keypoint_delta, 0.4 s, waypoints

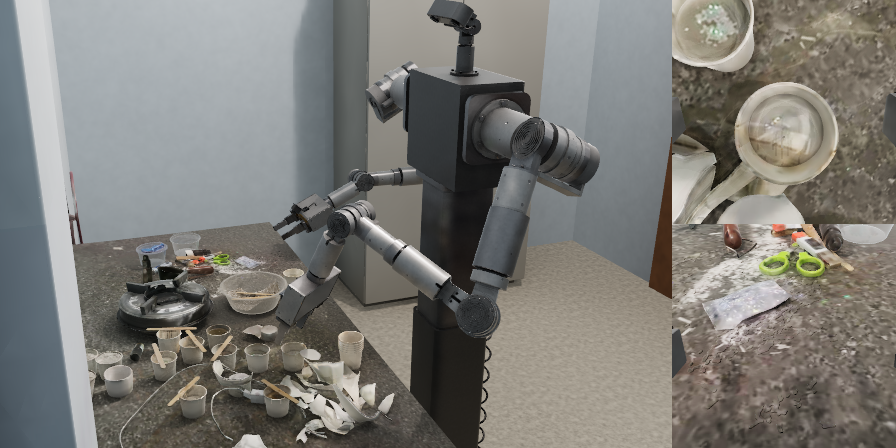R -164 814 2164, -85 42 -33, -35 3 94, 80. L -100 797 1499, -37 91 21, 50 0 87, 78. Camera 887, 0 34 94, 100 0 0

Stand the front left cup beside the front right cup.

R500500500500500500500500500 L500545499497501496502501504
